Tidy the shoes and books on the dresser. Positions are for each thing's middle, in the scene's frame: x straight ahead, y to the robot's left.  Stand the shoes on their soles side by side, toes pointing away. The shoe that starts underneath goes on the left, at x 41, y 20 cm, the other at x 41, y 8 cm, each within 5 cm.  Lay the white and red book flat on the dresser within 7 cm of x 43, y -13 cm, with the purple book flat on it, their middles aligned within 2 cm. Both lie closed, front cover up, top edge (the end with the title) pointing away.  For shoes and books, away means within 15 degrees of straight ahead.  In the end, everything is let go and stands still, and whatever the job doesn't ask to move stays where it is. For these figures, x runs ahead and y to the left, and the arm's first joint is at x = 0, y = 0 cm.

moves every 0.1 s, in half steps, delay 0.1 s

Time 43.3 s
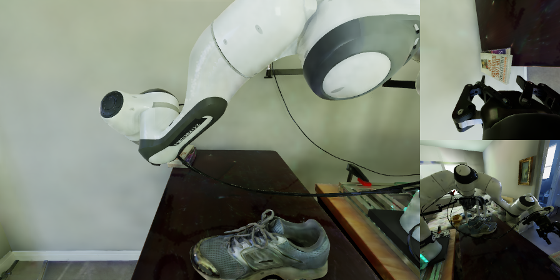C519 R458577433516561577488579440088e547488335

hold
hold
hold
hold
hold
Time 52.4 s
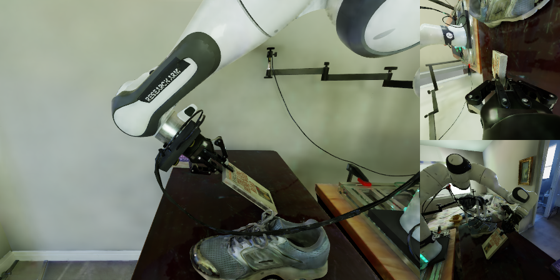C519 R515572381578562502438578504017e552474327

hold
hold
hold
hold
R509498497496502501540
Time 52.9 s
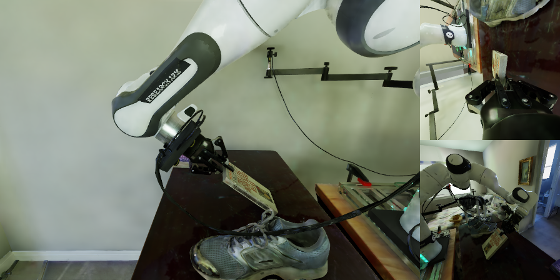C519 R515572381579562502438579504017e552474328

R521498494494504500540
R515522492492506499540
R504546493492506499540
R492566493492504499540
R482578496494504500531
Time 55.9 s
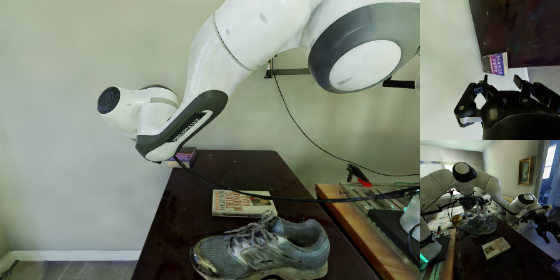C519 R461575432517563576480578440076e548485334

R486560556501472490500
R491548535501484490500
R492536518503488490500
R487522506503490490500
R487514502505492491500
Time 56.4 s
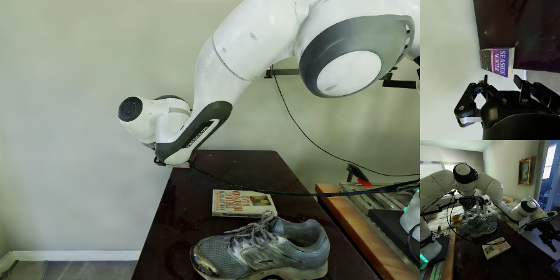C519 R460582440509563577488577438076e547487338

R489512503505492491500
R492512506505492491500
R496512507505494491500
R498508508504496495500
R498500508
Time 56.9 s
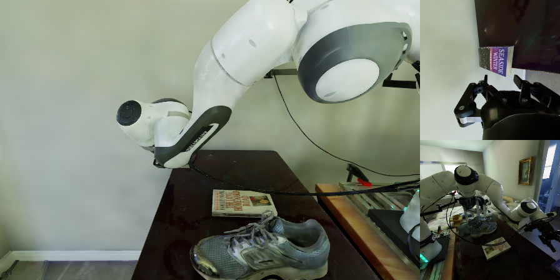C519 R458584440508563578493578438076e547489338

R498496506
R499494502
R503496499
R503500497
R504502495
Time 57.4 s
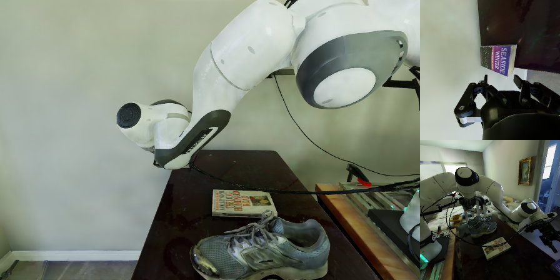C519 R458584441507561579494579439076e547491338

R504502495
R504502495
R504500495
R503500497
R503500497
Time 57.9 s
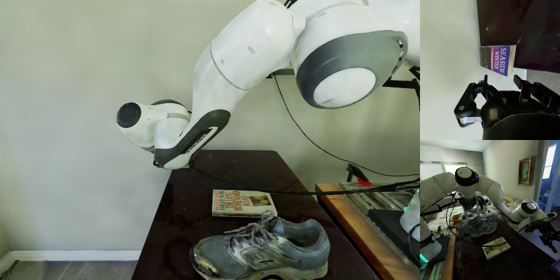C519 R458584441508562578493579439076e547491338

R503500497
R503500497
R503500497
R503500497
R505500497
R504500499
R504498499
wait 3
R502506501
R504516501
R505532504
R504546506
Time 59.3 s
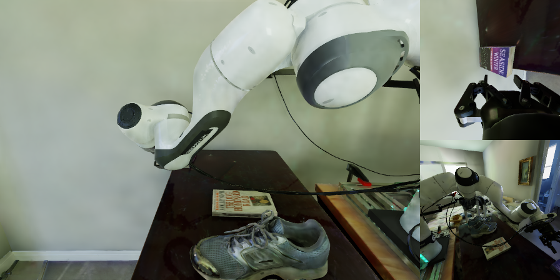C519 R459585441508562578494579439076e547491338

R501552515
R496554524
R491550533
R485546539
R480544542500498506500
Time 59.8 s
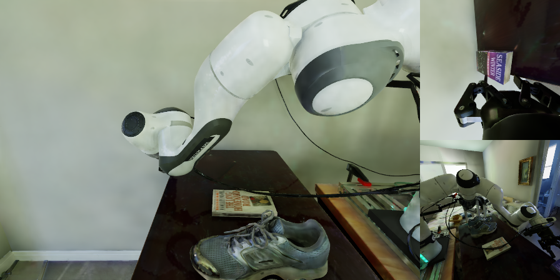C519 R463590443511561578495579439076e546494338

R500500500500500500500
R500500500
R501500496
hold
hold
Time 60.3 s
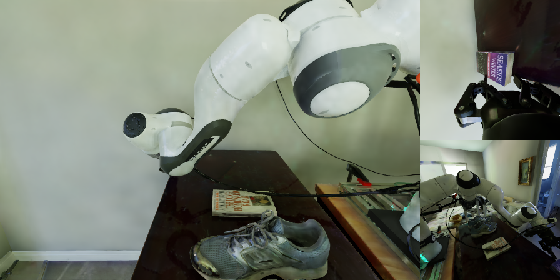C519 R463590443511561578495579439076e546494339

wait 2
R494498498
R489494494
R480494491499498504500
R470494488
R464496488501498504500
R459500489
R466504493
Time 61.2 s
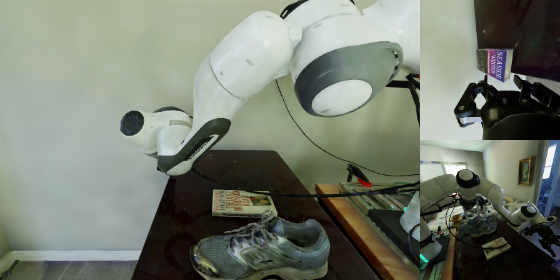C519 R460589442509562578495579439076e546494338

R476510496
R483516501
R486518504
R486518504
R486518504
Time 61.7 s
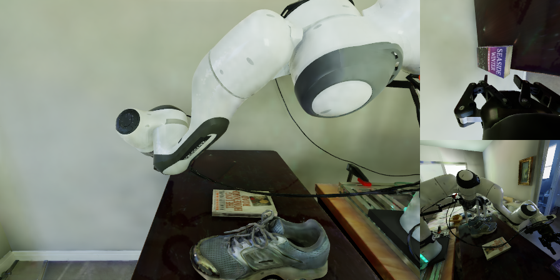C519 R458588440509561578494579439076e546494338

R486514504
R486510504
R488502504
R493498502
R496496499
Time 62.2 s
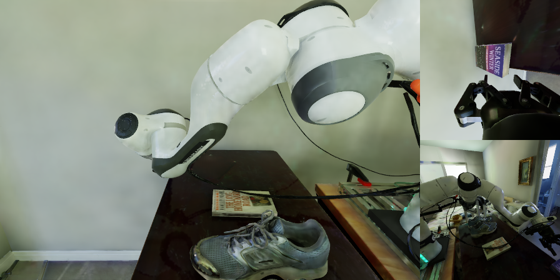C519 R457590441509561579494579439076e546497340

hold
R503500497
R503500497
R504500499
R504500499
R504500499
R504500499
R504500499
R504500499
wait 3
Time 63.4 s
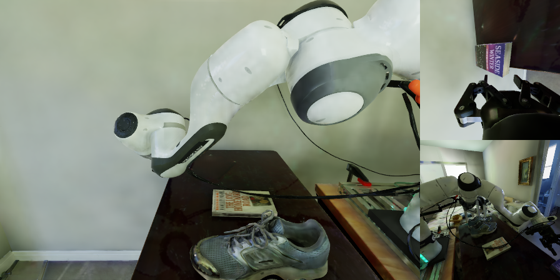C519 R457590441509561578494579439076e546498340

R501496498
R499496497
R500500500499500502500
R501502504
R501508511
R501512517499498504500
R499516521
R498518527
R497520528
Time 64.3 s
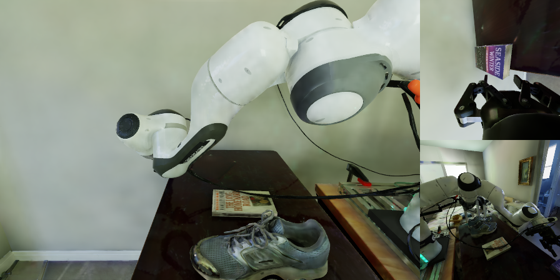C519 R458591442510561578494579439076e546498341

R497524528
R497526528499496504500
R498528527499496504500
R496528526501496504500
R496526524501496504500
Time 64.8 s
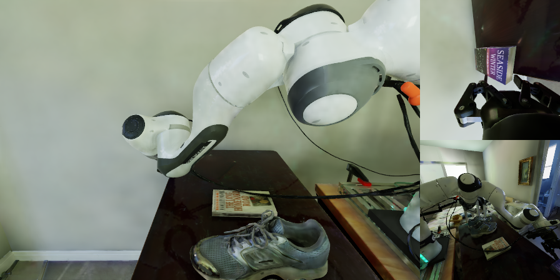C519 R460593446510562578493579439076e546499343

R494524523
R494524523
R493518521
R492516516
R493514515
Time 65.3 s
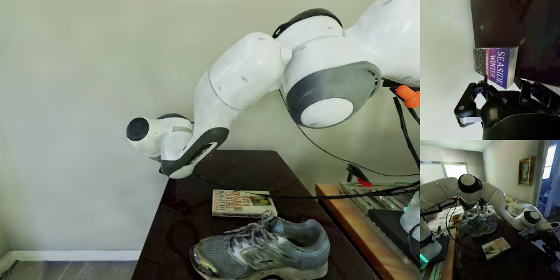C519 R461595448509562578494578438076e546500344

R494514513
R494514513
R494514513
R494512513
R492508510
R494504506
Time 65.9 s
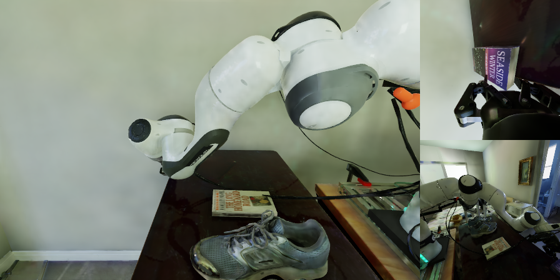C519 R460597450508562578493578438076e546501345

R495502503
R496498499
R496496499
R497494497
R496494499
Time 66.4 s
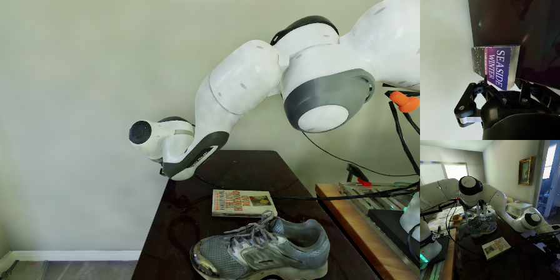C519 R460598450507562578493579438076e546502346

R498494499
R500496500
R502496501
R504496501
R503496499
R503498499
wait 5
R504494495499500497460
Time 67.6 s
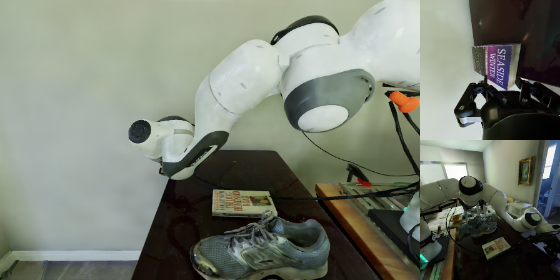C519 R459597450507562578493579439076e546502345

R503490490499500497460
R502482486499500497460
R504474480499500497460
R509466478499500497460
R514462477497502497460
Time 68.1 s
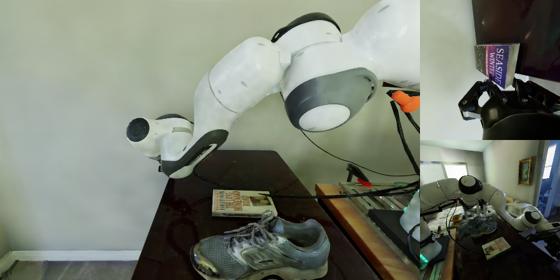C519 R458594450507560579493580440052e546501344

R515450486495502496460
R516436495493500496460
R518424510493500496460
R520414523494500494460
R522406524494500494462
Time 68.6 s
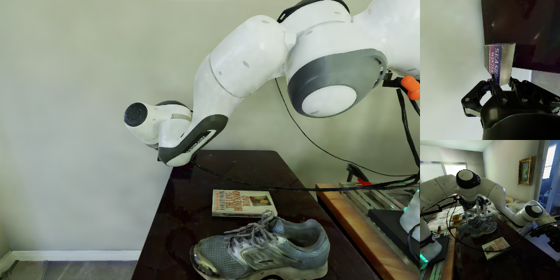C519 R458582452507560580492580441036e546494343

R522400524494500494465
R523396506493502496469
R525388489494506494471
R550410449496526494471
R574436410496546494471
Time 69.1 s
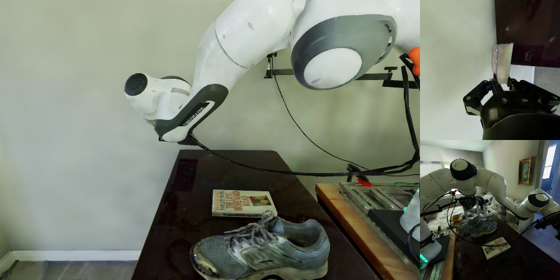C519 R460564455510561579489579440029e548484342

R590464380497562497490
R594480367500570500490
R595484371502574501490
R591480383504574501490
R591478395504574501490
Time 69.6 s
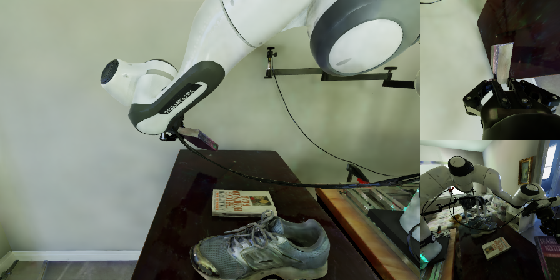C519 R477560432541563566467578447029e550479334

R589480403506574502490
R589486407506572502490
R591490410506572500490
R593494410506570500490
R594494411506570500490
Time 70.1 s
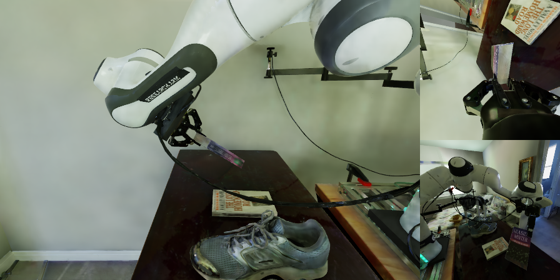C519 R495560411567563540446578469029e550479332

R598492412506570500490
R603492410504572499490
R596502420502560501490
R584512429502548501490
R566520448502530501490
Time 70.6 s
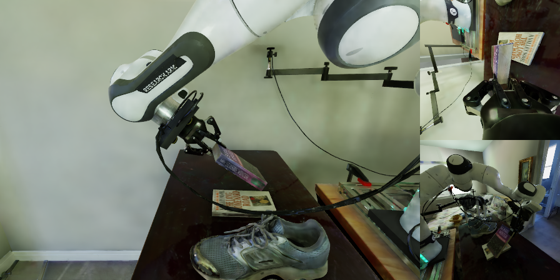C519 R511563396578562511438579496029e551476331

R550524462502516501490
R531524476502508501490
R516522489
R508510494
R504504501
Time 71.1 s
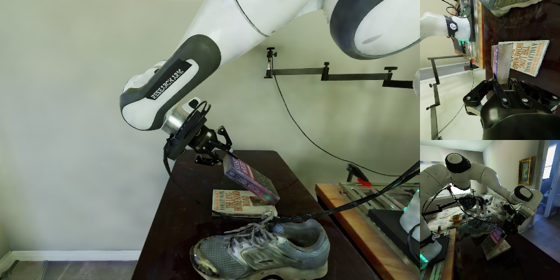C519 R518568390580560504440580501029e552474328

hold
hold
hold
hold
hold
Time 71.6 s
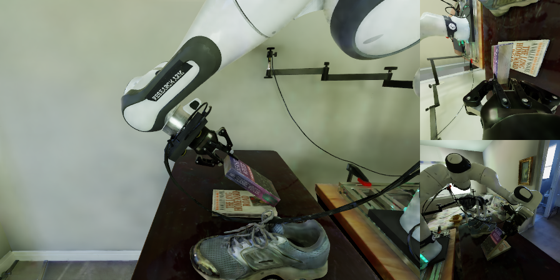C519 R519569390579561504439579502029e552474328

R501496498
R501494498
R501494498
hold
hold
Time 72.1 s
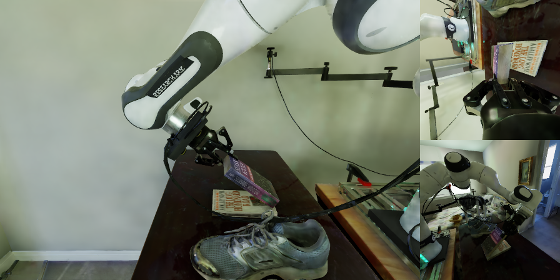C519 R518569389579562503438578503029e552473328

R503500505
R502500507
R500500506
R501500504
hold
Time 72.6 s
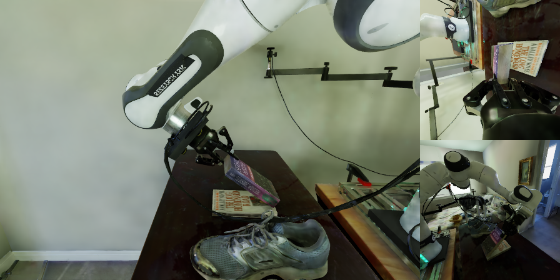C519 R519568390579562503438579503029e553472329

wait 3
R496502501
R496504501
R494506500
R493510502
R493508502
R493506502
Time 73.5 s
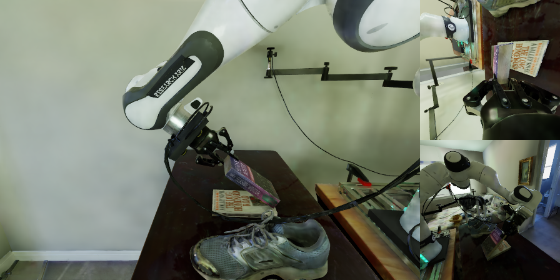C519 R519569390579562503438579502029e553473329

R493504502
R495504503
R495504503
R497504503
R499504502
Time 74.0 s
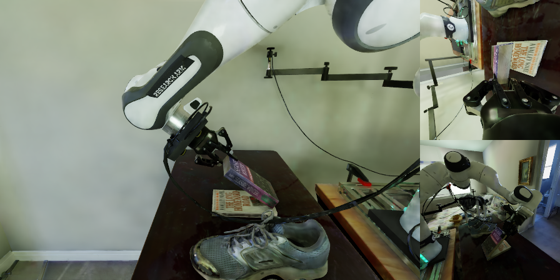C519 R518569390578562503438578502029e552473329

hold
hold
hold
hold
R501496498
